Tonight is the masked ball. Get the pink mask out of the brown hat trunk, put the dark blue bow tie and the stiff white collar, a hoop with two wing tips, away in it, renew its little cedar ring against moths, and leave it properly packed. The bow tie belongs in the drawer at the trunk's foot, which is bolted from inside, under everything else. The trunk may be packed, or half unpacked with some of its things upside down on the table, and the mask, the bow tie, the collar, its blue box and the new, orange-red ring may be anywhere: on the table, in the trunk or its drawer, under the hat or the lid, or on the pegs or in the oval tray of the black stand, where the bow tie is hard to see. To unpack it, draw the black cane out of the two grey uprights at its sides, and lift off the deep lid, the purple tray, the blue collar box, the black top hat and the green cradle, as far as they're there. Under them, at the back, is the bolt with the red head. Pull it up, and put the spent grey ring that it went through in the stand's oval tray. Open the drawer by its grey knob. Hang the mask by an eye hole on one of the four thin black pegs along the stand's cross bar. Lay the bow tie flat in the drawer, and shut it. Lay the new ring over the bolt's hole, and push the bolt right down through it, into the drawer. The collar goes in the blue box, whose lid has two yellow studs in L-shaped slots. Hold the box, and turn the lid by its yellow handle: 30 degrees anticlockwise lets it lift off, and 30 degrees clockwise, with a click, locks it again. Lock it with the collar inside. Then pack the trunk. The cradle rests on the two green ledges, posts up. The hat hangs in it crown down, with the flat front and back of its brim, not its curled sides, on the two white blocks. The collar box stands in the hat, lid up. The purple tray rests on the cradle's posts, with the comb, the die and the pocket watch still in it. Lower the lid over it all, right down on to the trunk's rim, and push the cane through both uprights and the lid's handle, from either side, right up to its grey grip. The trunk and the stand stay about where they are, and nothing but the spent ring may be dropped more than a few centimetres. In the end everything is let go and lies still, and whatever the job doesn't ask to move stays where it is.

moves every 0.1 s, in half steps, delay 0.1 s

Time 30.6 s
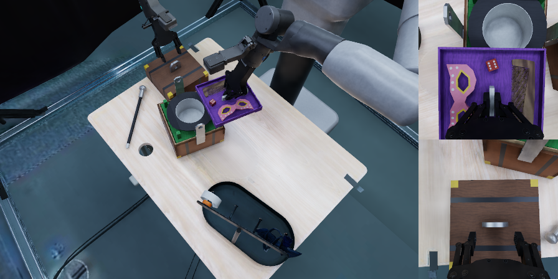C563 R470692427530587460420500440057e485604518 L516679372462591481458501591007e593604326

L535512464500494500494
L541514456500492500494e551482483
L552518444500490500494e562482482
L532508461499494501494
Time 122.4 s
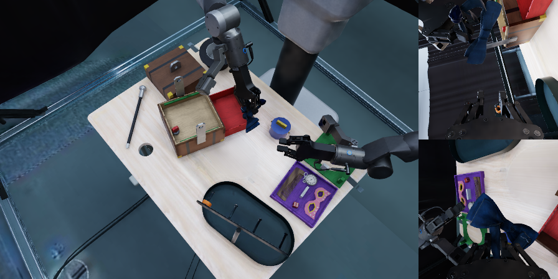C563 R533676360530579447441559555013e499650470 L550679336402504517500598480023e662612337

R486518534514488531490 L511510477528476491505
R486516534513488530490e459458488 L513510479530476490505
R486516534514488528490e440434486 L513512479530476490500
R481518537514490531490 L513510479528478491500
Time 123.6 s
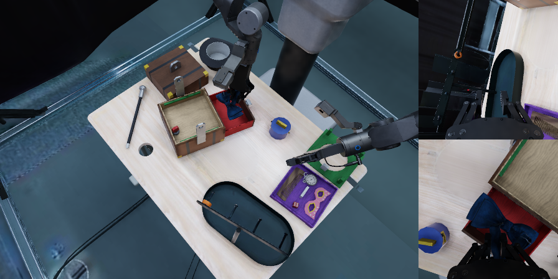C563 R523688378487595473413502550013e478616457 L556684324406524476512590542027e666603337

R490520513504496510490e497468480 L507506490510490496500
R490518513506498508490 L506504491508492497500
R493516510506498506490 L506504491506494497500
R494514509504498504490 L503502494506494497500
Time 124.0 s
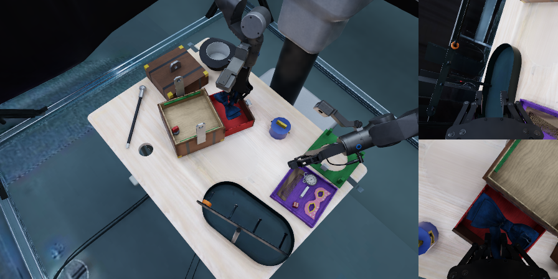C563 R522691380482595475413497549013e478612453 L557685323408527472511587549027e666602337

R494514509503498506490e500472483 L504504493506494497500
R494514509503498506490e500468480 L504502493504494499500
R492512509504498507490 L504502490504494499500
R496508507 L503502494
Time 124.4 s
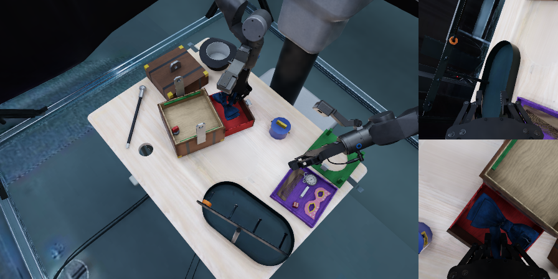C563 R521694381479595476412493548013e478609451 L558686322410530469510584553027e666601337

R499504504 L501502496
R499502504 L501500496
R499502504 L500500494
R499502504 L500500494
R499504504 L500500494
R499504504 L500500494
R499502501 L500500494
L501500496
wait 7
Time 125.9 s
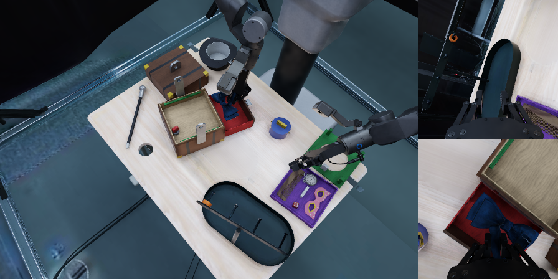C563 R520694381479595477412492548013e478609451 L558686322410530469510584553027e666601337

R500518503504498496490 L506506491513490496500
R499534501508498491490 L513510484524478493500
R497544503506500494490 L513508487527476493500
R499544501 L513508490527476493500
R504546504 L511508489525476491500
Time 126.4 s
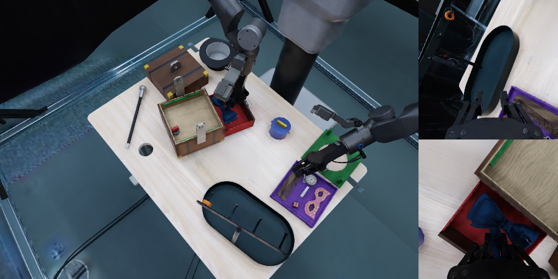C563 R520701381482596480412493546013e479612451 L562689318419542460504572569027e666598337

R503546503 L511508489525476491500
R503536503 L511508489525474494500
R501528501 L513508490525474494500
R503520500 L511508491525476491500
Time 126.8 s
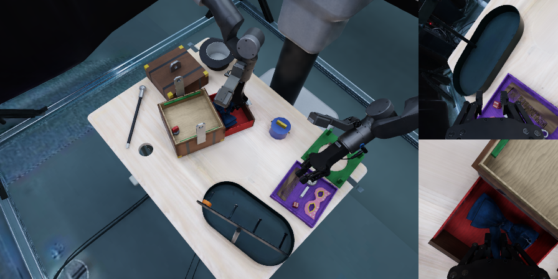C563 R520708381482596480412493546013e480615450 L566692315430555455493558581027e666596337

R503520500e504500493 L513508490524476493500
R503512500e501496493 L511508489524474493500
L513510490525474491500
R499500499500500500516 L510508490524474493500
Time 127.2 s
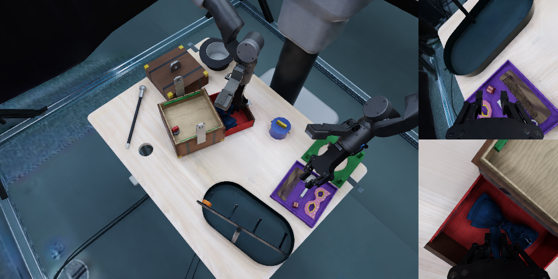C563 R520711382482596480412493546013e481615449 L570695312444569454479542588027e666595337

R500500497500500500516 L513510490523474494500
R500500497499500499513 L513510490523474494500
R500498500 L514510489524474493500
L511510486524474493500
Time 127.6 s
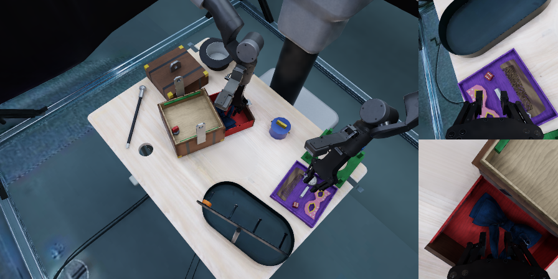C563 R520711382483596480412494547027e480615449 L575699310459581458461526588027e666596337

L511512486524472493500
R501486499 L513512487523472491500
R501474499 L513510487523474491500
R500462497 L511510486524474493500
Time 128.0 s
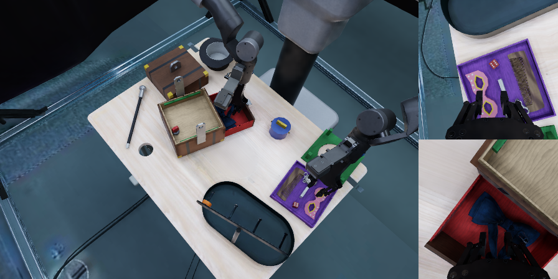C563 R520708382483597480412494546027e480613450 L579702308474591467445514583027e665600336

R500456497 L513512484523472494500
R500452497 L513512484520474494500
R500456497 L510510487517480494500
R500462497 L506508489514484494500
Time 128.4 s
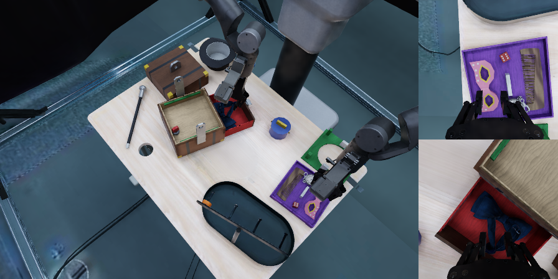C563 R520700382483597480412494546027e479610450 L582705306483596477432506573027e663603335

R500478497 L500504494508490497500
R500482497 L499502496507492499500
R500482500 L503504497507492499500
R500480497e499480493 L501504496507492499500
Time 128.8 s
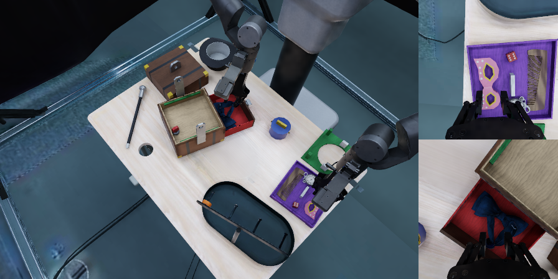C563 R520696382483596480412494546027e478607450 L583705305486597481428504569027e662605335

R500484497e499480493 L501504499507492499500
R500486497 L500502497504494499500
R503488500 L503502497504494499500
R501486499 L501504499507494499500
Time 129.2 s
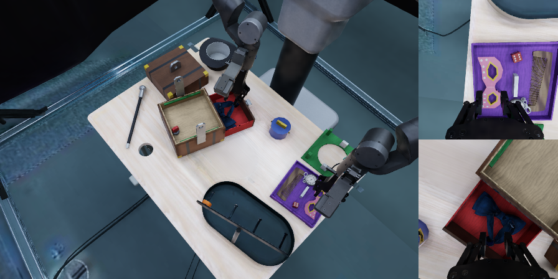C563 R520694382483597480412494546027e478605450 L584706305489598484425502566027e661607335

R501488499 L500504497504496499500e499516501
R500492497
R500498500 L499502504
L499502504
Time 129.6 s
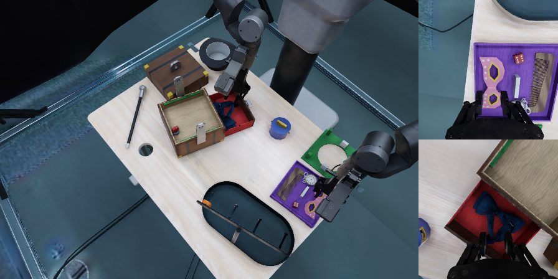C563 R520692382483596480412494546027e477604450 L584706304490598485423501564027e661608335

hold
L499500504
L499500504
L497500503
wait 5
L500518503501500501508
L500532503501500501508
L504536504501500499505
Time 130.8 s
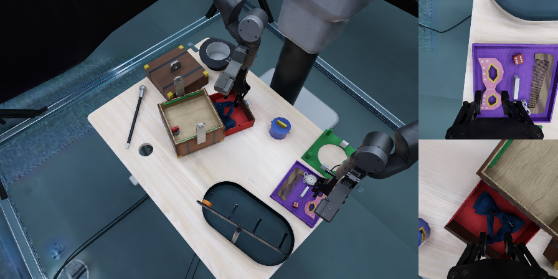C563 R520692382483596480412494546027e477604450 L584710304489598486424501565034e661610335

L501522504
L503518503
L503518500
L503520503
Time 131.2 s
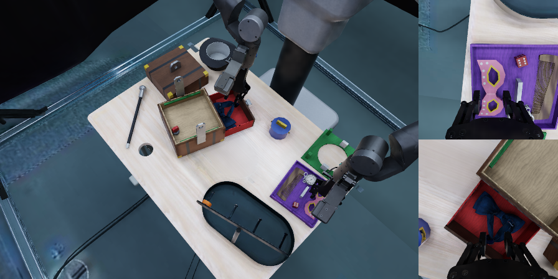C563 R520692382483596480412494546027e477604450 L584713304489598486424501565035e660612335

L501514501
L503514503
L501516501
L503518503
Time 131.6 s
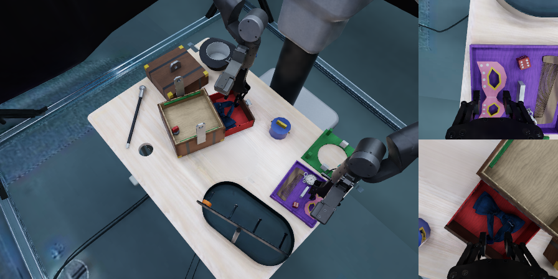C563 R520692382483596480412494546027e477604450 L584715304489598486424501565035e659613335

L503514503
L503508503500500500465
L501504501500500500465
L501504501500500500478
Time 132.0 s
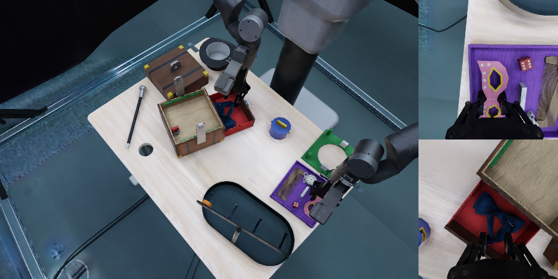C563 R520692382483596480412494546027e477604450 L584717304489598486424501565022e659614335

L501504501500500500478
L501502501501500499478
hold
hold
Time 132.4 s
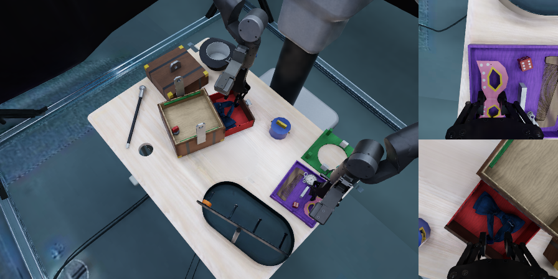C563 R520692382483596480412494546027e477604450 L584717305490599487424501565022e659614335

hold
hold
R484488490499504501500 L501482501
R469476483494510503500 L501462501
R456470476493512504500 L493442490492500506490
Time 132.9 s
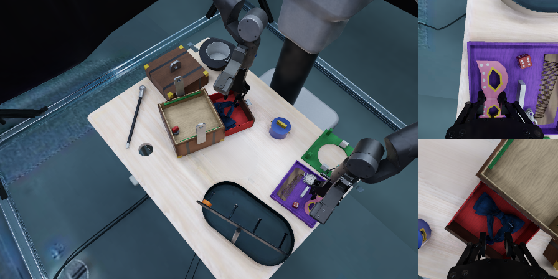C563 R518690380482596479413494549027e477603451 L584714305490599487424500564022e660612335

R455474478493512504500 L484434485485498510490
R455480478493512504495 L477448480478498517490
R453486476493512507495 L469462478471498522490
R452492475492512506500 L470472482471498522490
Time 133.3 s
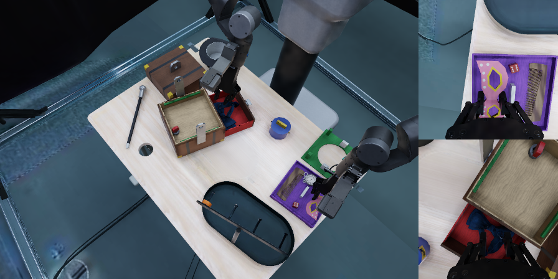C563 R509686376477594476417494556024e476601453 L579703300479593471422502562022e663605335

R453496476492512506500 L469474486471498522490
R452498478493512504500 L472474483471498522490
R453500476493512504500 L470474485472498520490
R450502476493514504500 L472476483472498520490
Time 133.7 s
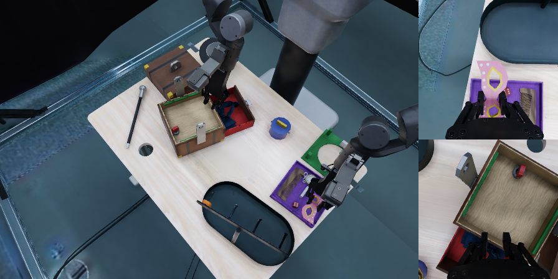C563 R499686370471592472423495564023e476602454 L571696294464578448420503560022e664604336

R452506478493514504500 L467476485472498523490
R452508478493512504500 L469476486472498523490
R453510479493512504500 L467476485472498523490
R453510479493512504500e503524503 L467478485472496523490
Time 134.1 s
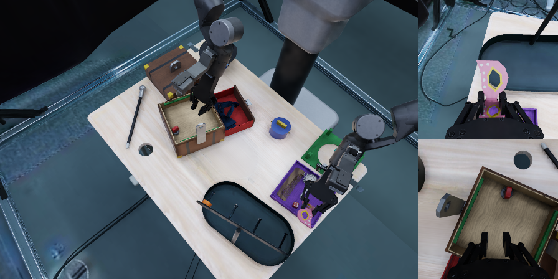C563 R489686365466589469429497570023e476603454 L564689290453557432419503558022e663609337

R453510479493512504500e504526501 L470478482471496522490
R453510479493514504500 L469478483472496520490
R452508478493514504500 L470480482473496521490e490564518
R474506486494508503500 L482490490485498513490e496544516
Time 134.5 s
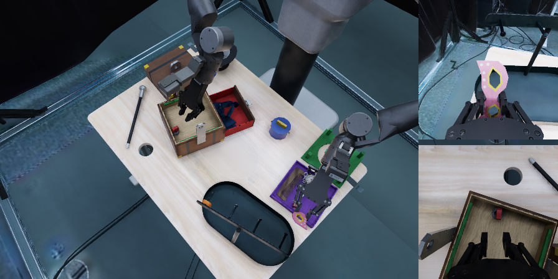C563 R481688361461586468435498576023e476606454 L558684286448536423418502556022e661618338

R477506489497506503500 L489494489487496513490
R476506488497506503500 L483482483480498514490
R472506486494508503500 L481486487483498514490
R483506492496506501500 L490492493490498507490
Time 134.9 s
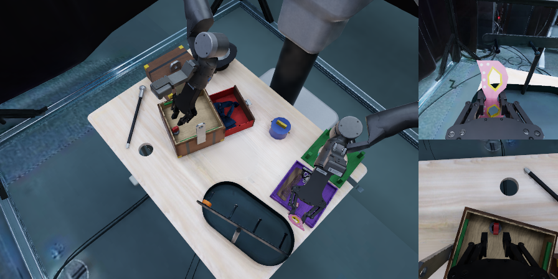C563 R476688359457584467438500579023e477607453 L555681284447522418416501555022e659626341

R493504499 L490492493492498506490
L490490493490498507490
L490492493492498509490
L491494494493500507490
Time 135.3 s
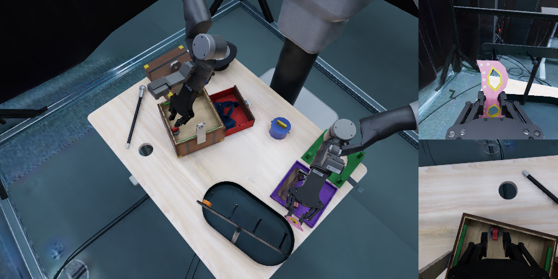C563 R475689358457584467439500579023e477607453 L553679282447514416416500554022e657630342

L491492494492500506490
L491492494492500506490
L491492494493498507490
L496496496496500504490
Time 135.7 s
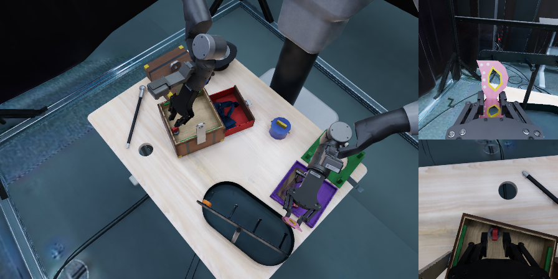C563 R475689358457584467439500580023e477607453 L551678281447508416415500553022e656633343

hold
hold
hold
hold
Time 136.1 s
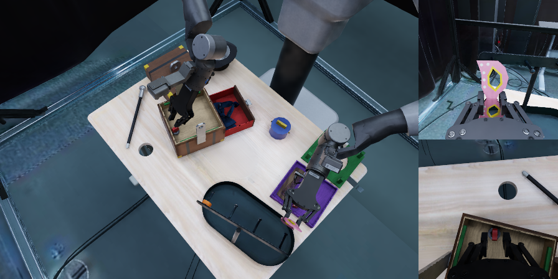C563 R475689358457584467439500580023e477607453 L551678281446507416416499554022e655634343

L494498489
L488498477
L486498475
L486496475
L484496476
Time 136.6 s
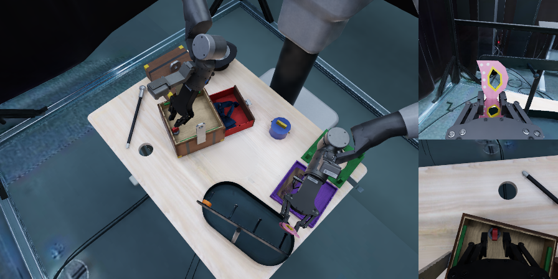C563 R475689358457584467439500580023e477607453 L549678277446507416416500554022e653634342

L486496478
L490496485
L493498487
L490498487
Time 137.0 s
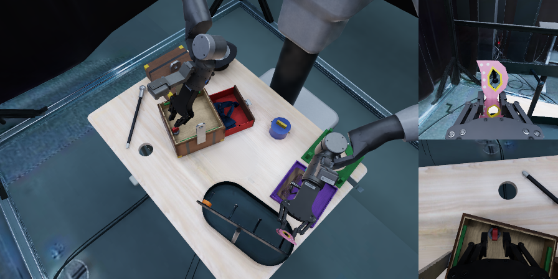C563 R475689358457584467439500580023e477607453 L547678274446507416416500554022e652635342

L490498487
L493498490
L496504493
L497510497
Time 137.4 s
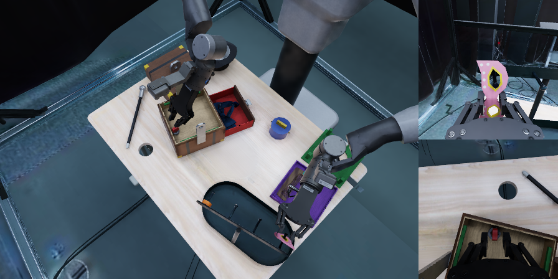C563 R475689358457584467439500580023e477607453 L545678272446507416416500554022e650636342

L499508499
hold
hold
hold
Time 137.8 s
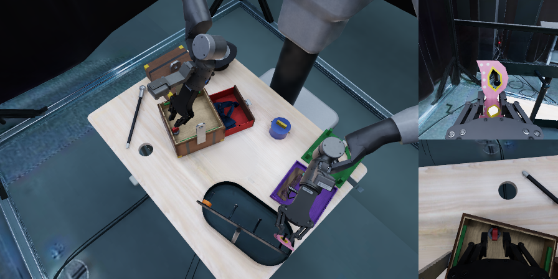C563 R475689358457584467439500580023e477608452 L545679272446507416416500554022e650637342

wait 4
R500516500 L500500500501500499528
R500530500 L500500500501500499528
R500534503503500500500 L500498500500500500524
R501518501 L500498500500500500506
R500512500
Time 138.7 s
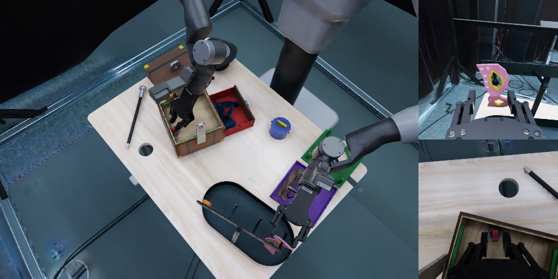C563 R475694358457584468439499580023e478610452 L545679272446508416416500554049e650637342

R500514500
R499516501
R500510500
R499508499e503514503
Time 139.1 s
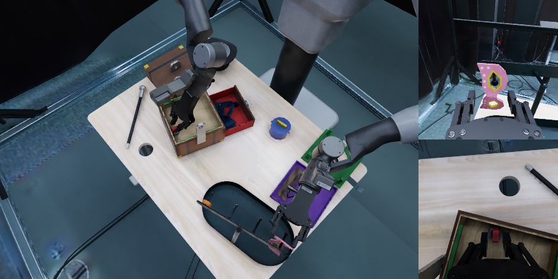C563 R475696359457584468439499579023e479611451 L545679272446508416416499554049e650637342

R499510499e503516503
R500512500
R499510501
R500506500500500500477
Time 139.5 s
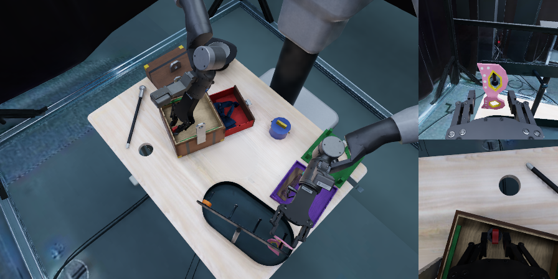C563 R475699359457584468439499579018e479613451 L545679272446508416416500554049e650637342

R500502500500502500477
R499500499500500500488
R500500500500500500492
R500500500500500500492
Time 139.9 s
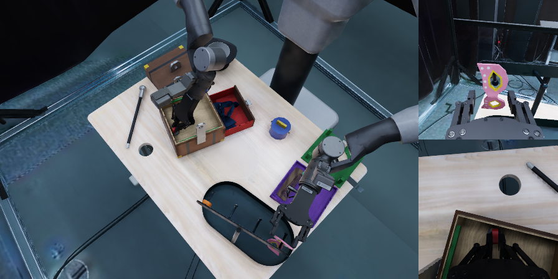C563 R475699358457584468439499580009e479614451 L545679272446508416416500554049e650637342

R500500500499500499492
hold
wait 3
R499490499 L514500520
R499478499 L527500541
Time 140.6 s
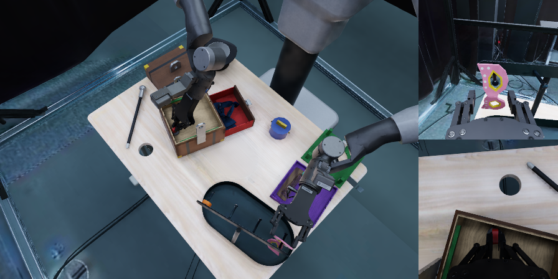C563 R475699359457585468439500580009e479613452 L546679273447507416415500553049e651635342

R497468497 L532506562504504499495
R497466497 L530508572507508496495
R497474497 L523506556504508496500
R497472497 L515506559511514491486
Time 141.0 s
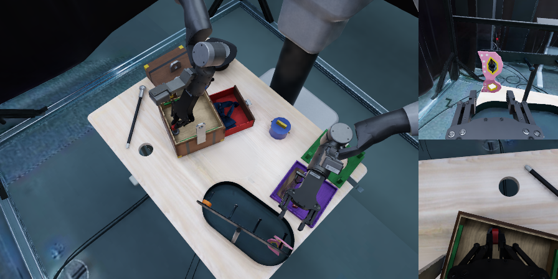C563 R475694359458585468439500580009e478611452 L552679285443512418418500557042e658629342

R499468499 L512506571518520487486
R497472497 L508502558513518490491
R500464497 L509506559513520490484
R500450500 L511508569518522487486
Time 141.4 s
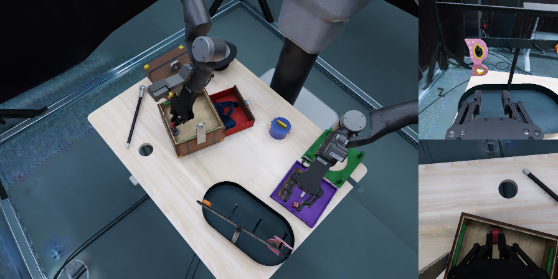C563 R475688359458585468440500580009e477608454 L554680297434525429426499568023e663618340

R499454496 L509506556514518489491
R487456516499492501492 L503506554513518490488
R478452537500484500492 L503512562515520487489
R472450537499486501492 L503508559514518489493
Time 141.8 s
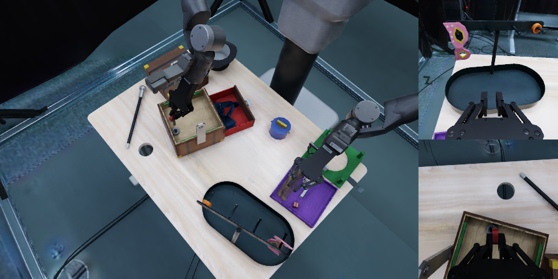C563 R473681362460585466435499576009e475605459 L555681307429536440434497575006e665610338

R476454538499486501492 L502510555513516490500
R475456546499480501492e487482579 L501514557515518490500
R465454553499480501492e491484592 L499514558515518490500
R479468533499488499492 L500508537507512493500
